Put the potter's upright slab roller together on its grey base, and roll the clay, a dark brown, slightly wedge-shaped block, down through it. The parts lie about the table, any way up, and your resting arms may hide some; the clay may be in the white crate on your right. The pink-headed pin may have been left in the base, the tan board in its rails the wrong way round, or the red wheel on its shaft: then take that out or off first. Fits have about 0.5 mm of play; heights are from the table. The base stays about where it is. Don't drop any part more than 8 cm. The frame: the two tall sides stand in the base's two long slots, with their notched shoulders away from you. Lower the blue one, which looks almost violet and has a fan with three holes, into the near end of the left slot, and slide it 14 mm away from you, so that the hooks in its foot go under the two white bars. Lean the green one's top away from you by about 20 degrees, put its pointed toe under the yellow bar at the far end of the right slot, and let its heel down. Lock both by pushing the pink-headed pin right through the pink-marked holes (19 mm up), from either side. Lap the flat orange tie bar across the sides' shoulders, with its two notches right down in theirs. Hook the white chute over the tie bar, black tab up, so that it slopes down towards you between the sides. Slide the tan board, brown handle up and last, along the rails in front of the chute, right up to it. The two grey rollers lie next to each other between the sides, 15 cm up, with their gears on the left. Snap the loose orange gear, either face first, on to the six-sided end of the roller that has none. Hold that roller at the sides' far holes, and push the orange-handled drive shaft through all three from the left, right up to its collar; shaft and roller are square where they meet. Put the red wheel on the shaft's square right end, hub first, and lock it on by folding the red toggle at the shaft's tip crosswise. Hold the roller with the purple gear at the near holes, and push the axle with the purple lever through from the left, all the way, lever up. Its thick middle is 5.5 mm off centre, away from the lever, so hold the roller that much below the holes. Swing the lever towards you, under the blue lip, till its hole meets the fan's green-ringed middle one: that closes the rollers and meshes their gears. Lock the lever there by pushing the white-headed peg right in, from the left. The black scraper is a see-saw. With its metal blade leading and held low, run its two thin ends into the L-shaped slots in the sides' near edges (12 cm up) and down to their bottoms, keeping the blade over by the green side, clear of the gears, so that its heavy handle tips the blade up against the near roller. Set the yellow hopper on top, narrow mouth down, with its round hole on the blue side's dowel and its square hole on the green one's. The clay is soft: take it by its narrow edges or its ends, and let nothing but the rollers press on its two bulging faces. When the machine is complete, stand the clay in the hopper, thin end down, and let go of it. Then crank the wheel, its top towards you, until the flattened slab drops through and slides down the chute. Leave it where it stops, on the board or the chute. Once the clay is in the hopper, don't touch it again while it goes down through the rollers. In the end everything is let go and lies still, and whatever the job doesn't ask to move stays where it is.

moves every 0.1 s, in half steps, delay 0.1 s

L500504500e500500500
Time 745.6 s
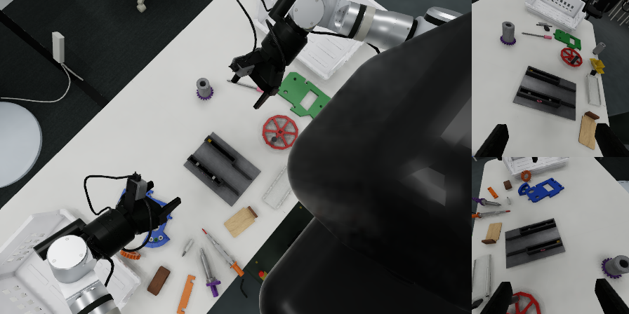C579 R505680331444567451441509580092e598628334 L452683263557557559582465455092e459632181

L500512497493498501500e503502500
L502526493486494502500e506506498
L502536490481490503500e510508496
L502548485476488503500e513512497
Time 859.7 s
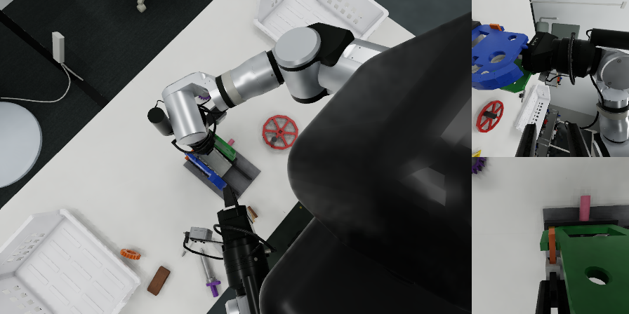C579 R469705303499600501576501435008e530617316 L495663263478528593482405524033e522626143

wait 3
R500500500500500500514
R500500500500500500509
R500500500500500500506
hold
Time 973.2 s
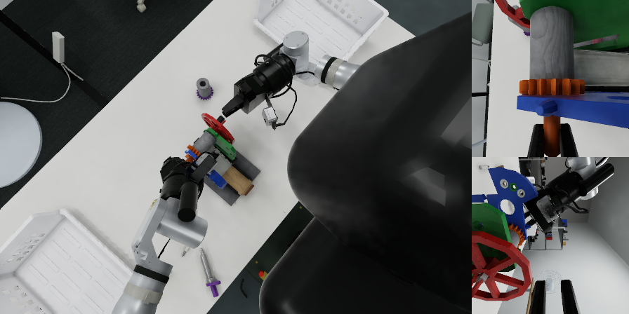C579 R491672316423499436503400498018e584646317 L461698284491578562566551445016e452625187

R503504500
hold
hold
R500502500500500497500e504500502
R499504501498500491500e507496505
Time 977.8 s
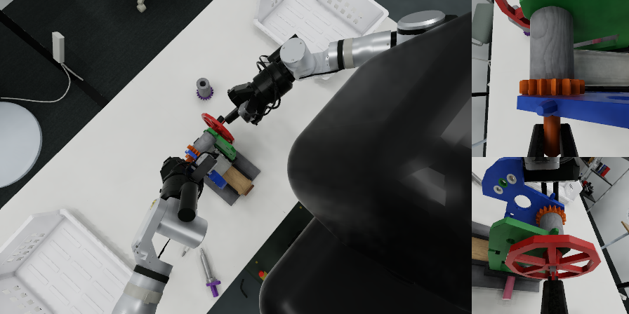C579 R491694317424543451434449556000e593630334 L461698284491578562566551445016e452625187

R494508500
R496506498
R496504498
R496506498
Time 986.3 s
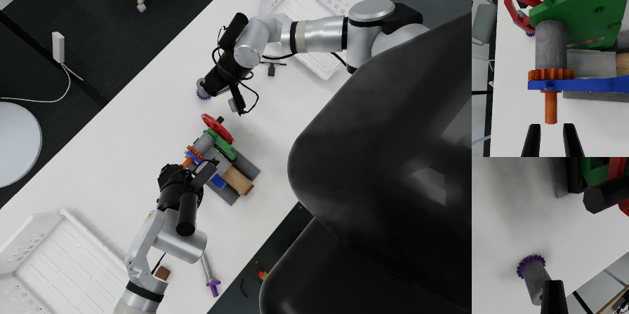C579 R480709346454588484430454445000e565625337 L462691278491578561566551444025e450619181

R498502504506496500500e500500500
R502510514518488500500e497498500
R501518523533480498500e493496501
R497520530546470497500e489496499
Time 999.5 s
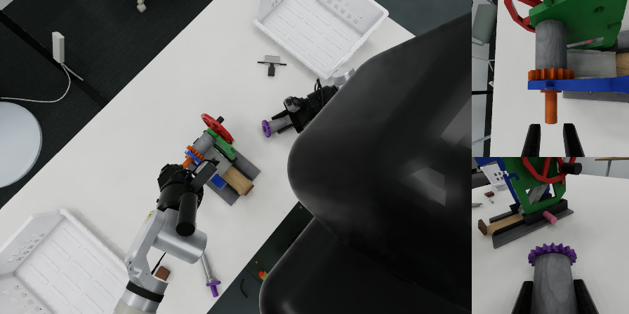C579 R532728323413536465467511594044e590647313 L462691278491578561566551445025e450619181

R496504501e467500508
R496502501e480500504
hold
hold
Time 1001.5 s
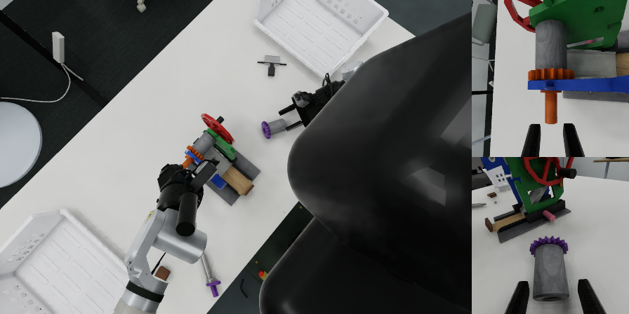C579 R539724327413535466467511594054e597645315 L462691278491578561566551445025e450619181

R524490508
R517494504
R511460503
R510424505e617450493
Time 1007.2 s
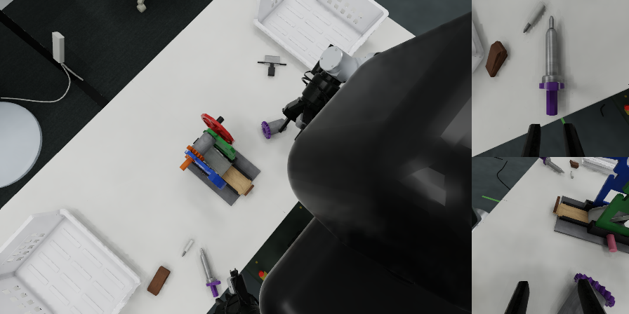C579 R541718311454559434411472537054e608634325 L488720187444581518582550527025e481627150

R508508501558410520500e475468544
R506504516557410522500e473466542
R504498526554410524500e476464540
R499494533549412526500e477462537
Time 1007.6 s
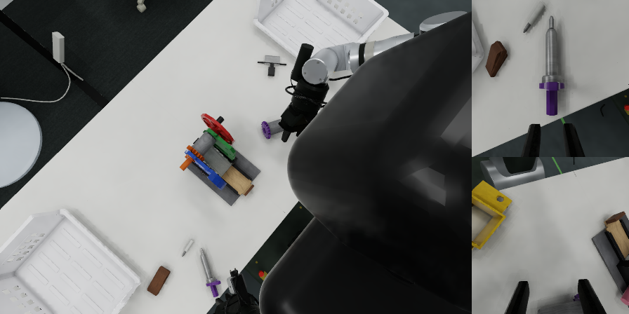C579 R544720312488584447422459453054e603627334 L488720187444581518582550527025e481627150

R492490534547416525500e480462534
R487484536544422525500e483464529
R483478532537428523500e486464526
R483476526531436520500e487468522
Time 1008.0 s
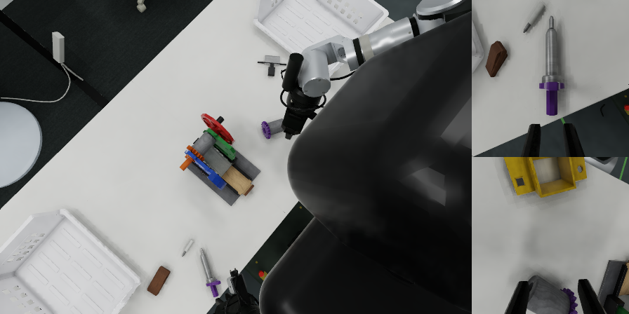C579 R543719317496595469464469412055e600620339 L488720187444581518582550527025e481627150

R480478520526446517500e489472518
R484480515520458514500e491476514
R485482510515470511500e495482510
R490488506508482506500e497490505
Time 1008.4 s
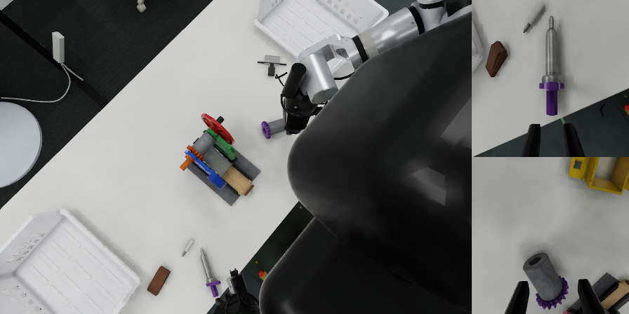C579 R541715321494598484501484401055e598615342 L488720187444581518582550527025e481627150

R493496504503492503500e497496503
R497498503
hold
hold
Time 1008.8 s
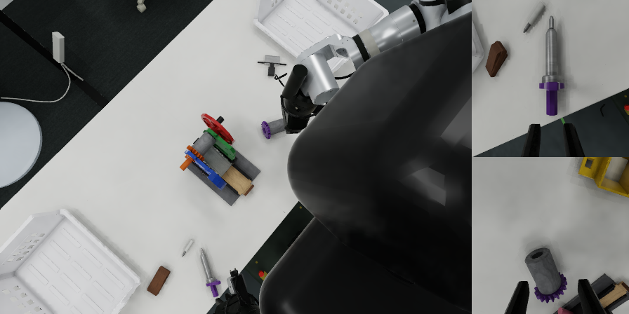C579 R540714321493599486507486401055e598614343 L488720187444581518582550527025e481627150

hold
R491510505508484506500e496508498
R477526513520454514500e491520492
R475530511522450515500e489524491
R486516502509476508500e495514494
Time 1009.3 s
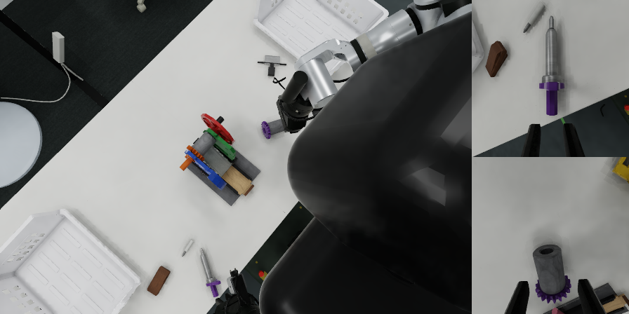C579 R537717323488599493528497404055e597616342 L488720187444581518582550527025e481627150

R500506497
hold
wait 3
R500512500508502503509 L494510502500500500505
R500524500515502505509 L488520505499502501505
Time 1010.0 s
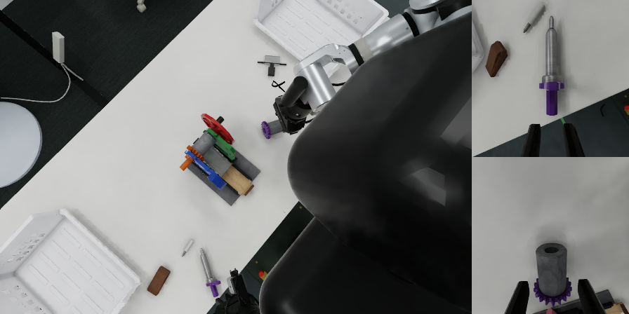C579 R535719325485599498534504406058e597619341 L488720187444581518582550527026e481628150

R502530487514502506505 L483524507
R502522487510502505500 L485516508
R502522490 L485516508
R497526497 L484522509
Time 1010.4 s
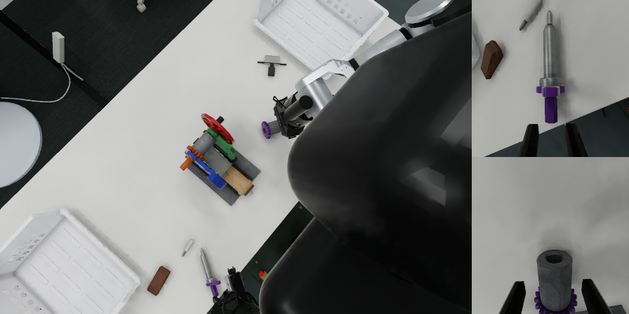C579 R535723323482598506532511406063e598623338 L486724188444581518582551526029e480629151

R497530500501500501500 L480524510
R499520499 L485514508
R499520496 L485514508
R494524500 L484520506
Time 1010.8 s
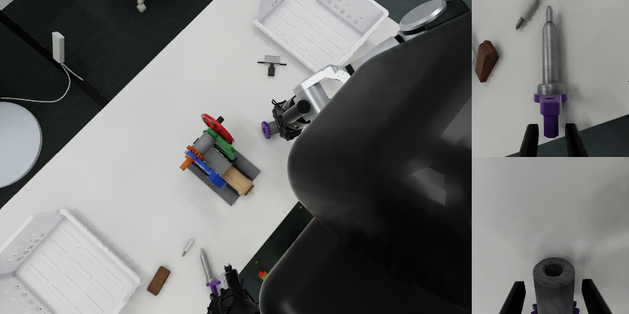C579 R535728324481598507532512406063e597626336 L484728189444581518582551526029e480630153

R497516500500498500460 L487514506501500501471
R499504499500498500460 L494504505500500500471
R497500500500500500460 L497500505500500500485
R497500500500500500460 L497500505500500500485
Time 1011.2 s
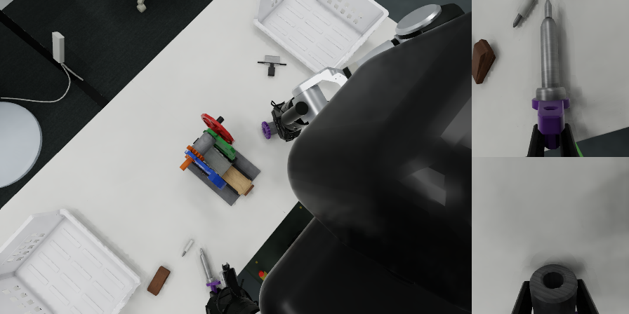C579 R535731323482598506533512406044e596628335 L482730189444581518582551526016e480631154

R499500501500500500460 L498500504500500500485
R499500501500500500460 L498500504
R499478501 L498478504
R500456500 L497456503
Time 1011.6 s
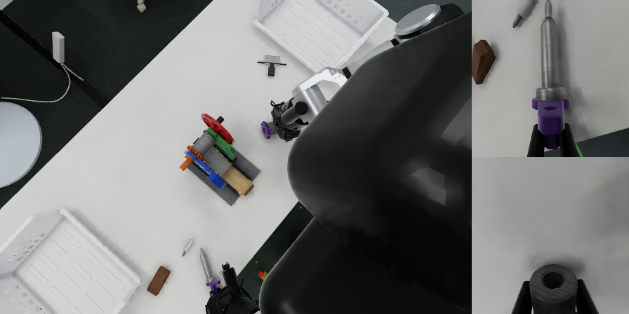C579 R535730323482598506533512406044e596627336 L482729190444581518582551526016e479630153

R496418501 L497420497
R497392503 L499394493
R495428507 L502434493
R498476507 L501482492
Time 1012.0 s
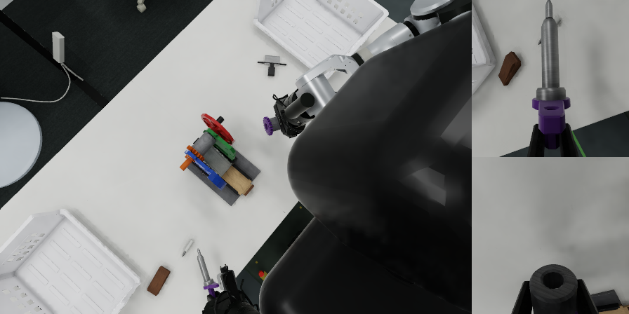C579 R534715323482598506533512406044e599619340 L481714191444581518582551526016e475623150

L503498495
L502498496
L502498496
L500500494
L502500496
hold
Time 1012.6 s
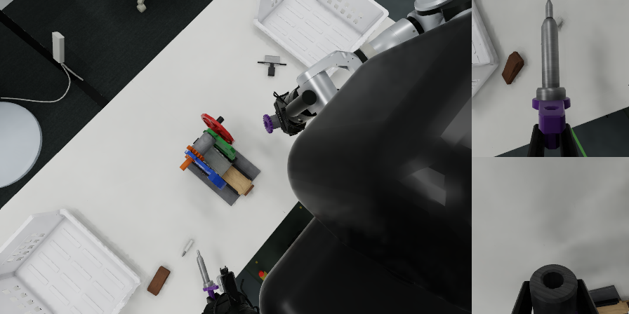C579 R534713323482598506533512406044e599618341 L482712190444581518582551526016e475622149

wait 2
L496500498e500498500
L488502495493500501490e497498500
L476502492486500502490e494496502
L465500494480502502490e490494504
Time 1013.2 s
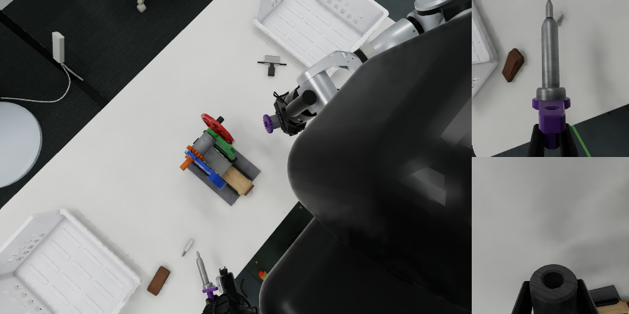C579 R534713323482598506533512406044e599618341 L481713188444582514582552523016e474621149

L456498493476504500490e486492505
L452496494475502498490e483490505
L452494494472504496490e483490505
L455490497471506494490e481488506
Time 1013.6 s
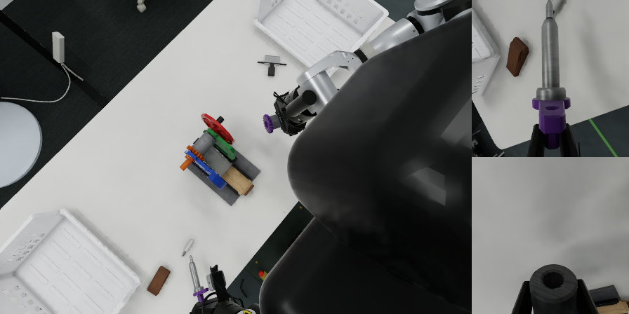C579 R534713323482598506533512406044e599618341 L473713185446584499584554510016e472619150

L459486502472508490490e480486507
L464484508474510486490e480484507
L470480511477512483490e481482506
L476478516481512482490e481482506
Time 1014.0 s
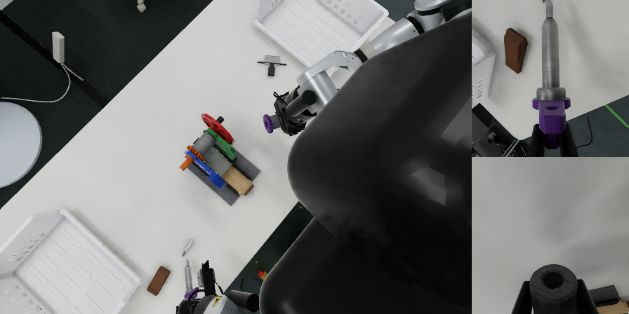C579 R534713323482598506533512406044e599618341 L467710184454587483589545492016e468617151

L481476517486514481490e481482506
L485476522488514481490e483484505
L489478521491512484490e486486505
L493480519495512486490e490490504
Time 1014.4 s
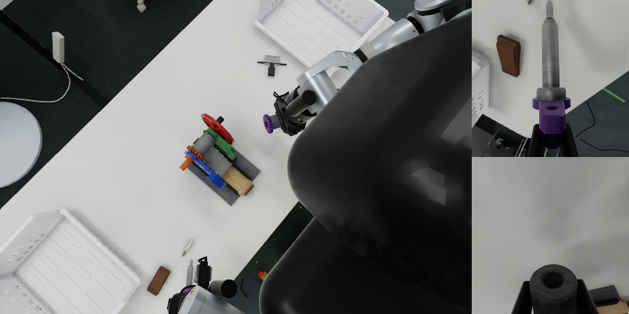C579 R534713323482598506533512406044e599618341 L465706187466591477593529477016e465613152

L495484515496510490490e491490502
L497490511498504494490e496496501
L497496508e499498501
L495498507
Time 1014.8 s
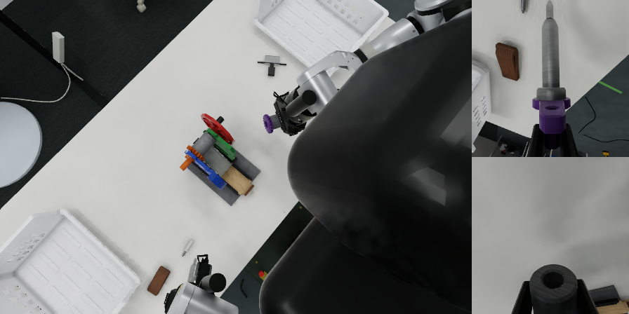C579 R534713323482598506533512406044e599618341 L464703188471592475593521471016e463612152

L498500504
L498500504
L498500504
L498500504
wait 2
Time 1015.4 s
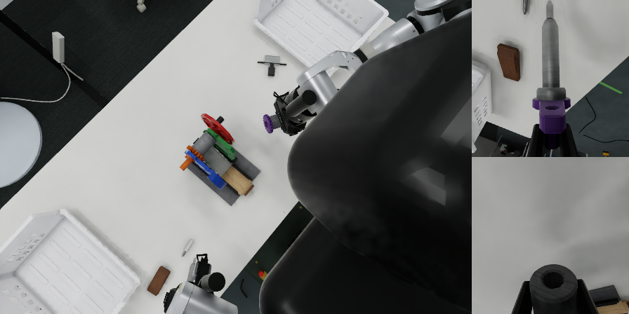C579 R534713323482598506533512406044e599618341 L464703189471592475593522471016e463612153

L500502503501502499490e499498501
L501506507499504493490e496498504
L502514509497510487490e490500509
L502520520498514480490e485500516
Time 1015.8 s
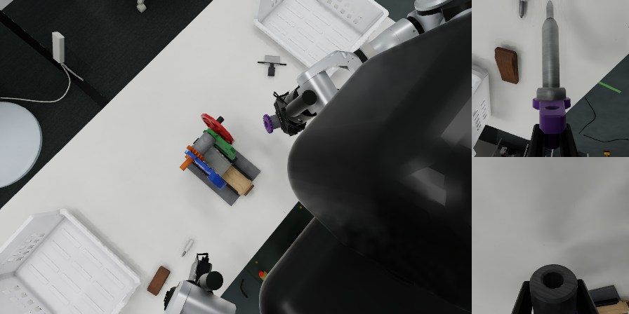C579 R534713323482598506533512406044e599618341 L464705190475594476593517468016e462612154

L504522529499516474490e480500520
L502522538502518472490e477500526
L500520551507518469490e474498528
L496514562512518468490e473496532
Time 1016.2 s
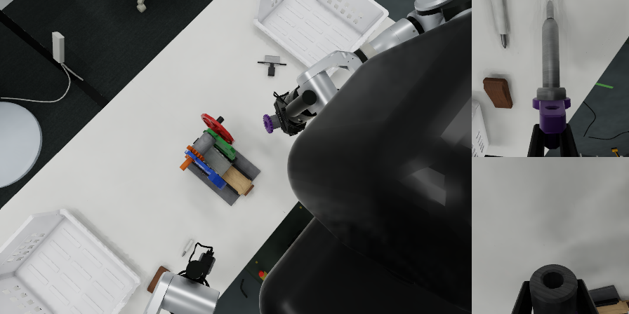C579 R534713323482598506533512406044e599618341 L466709196490597478590499457016e458612158

L490506573516518470490e472494535
L484498584520514471490e471492537
L479490596526512475490e472490538
L473480605531512481490e474488537
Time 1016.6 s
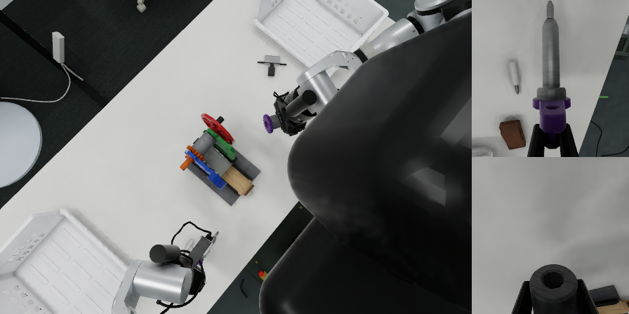C579 R534713323482598506533512406044e599618341 L465710212512599491582485445016e453611165

L468472609534510484490e475486535
L464466607533506486490e478484533
L460460602533504492490e481484530
L461460591530504495490e484486525
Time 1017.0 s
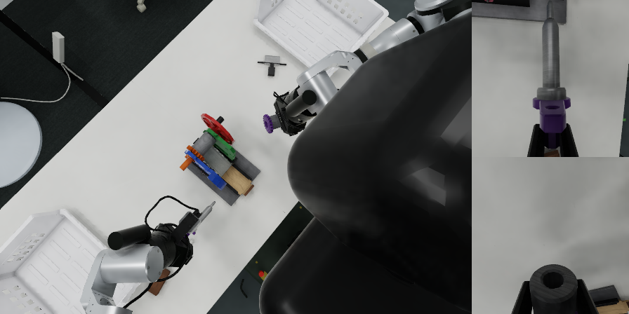C579 R534713323482598506533512406044e599618341 L459704234524596514576490436016e448609172

L464464574524502497490e487488522
L473472556518500500490e492490515
L485482535511500501490e495494510
L495494512e498498504
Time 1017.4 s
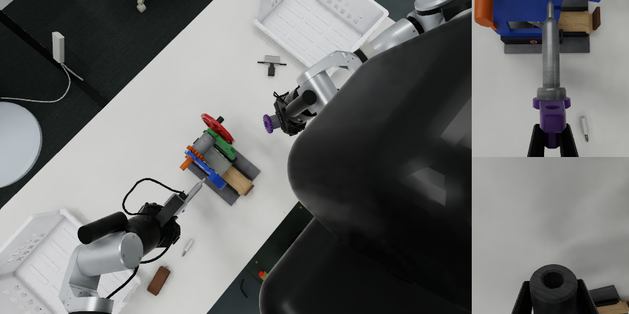C579 R534713323482598506533512406044e599618341 L453697248526592529575499434016e446606175

hold
hold
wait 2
R483486493e491498502
R446448476498498504490e467494511
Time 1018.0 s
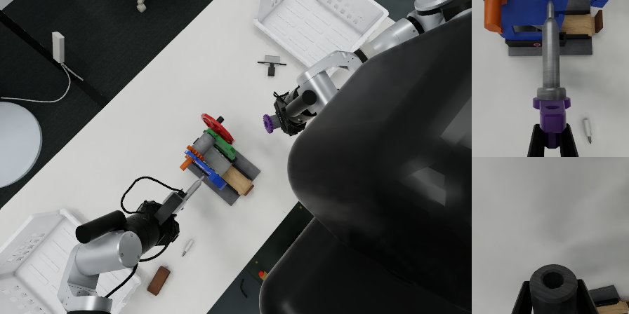C579 R534713323482598506532512406044e598617341 L453697249526592529575500434016e446606176

R407400452498492510490e439484522
R395368439501484510490e418474525
R412360437505480509490e414468523
R438378445508480509490e425466518
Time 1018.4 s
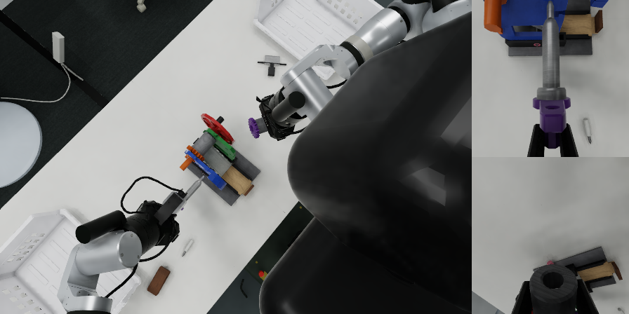C579 R520693314480598505537512408044e588614345 L453697249526592529575500434016e446606176

R465420467507486507490e450474510
R485466486503492503490e477488504
R496492496
hold
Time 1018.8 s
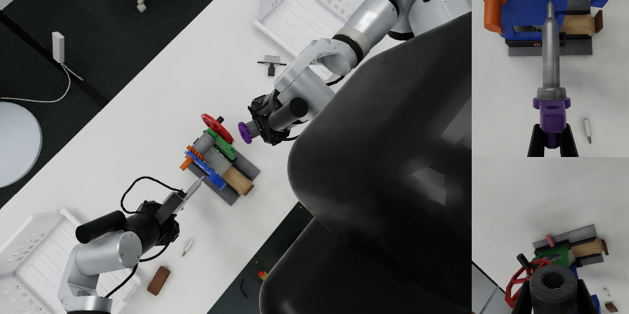C579 R514680308476597506544516412044e579610347 L453697249526592529575500434016e446606176

hold
hold
R490502495503498500490e487504498
R474506477507492502490e455508492
R454512458513484502490e416510484
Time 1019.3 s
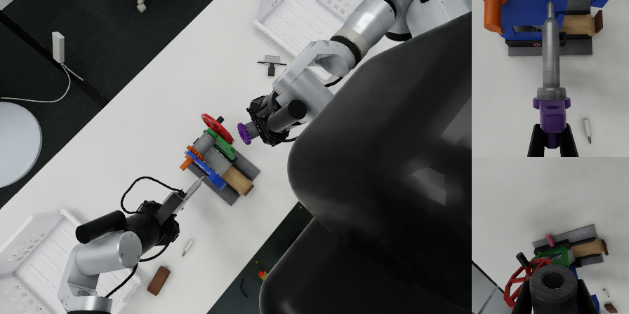C579 R513680307476597507545518413044e575610346 L453697249526592529575500434016e446606176

R437512444520476504490e384506472
R427506439528470507490e364494458
R428500443535466509490e361482446
R433494455538466512490e375472440
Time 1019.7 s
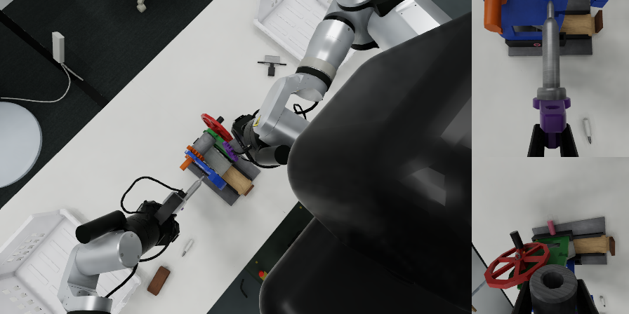C579 R502683297472594519558532425044e555611340 L453697249526592529575500434016e446606176

R445490468535472512490e403472445
R463490482524482508490e440480460
R482494492510492505490e474490483
R494498500
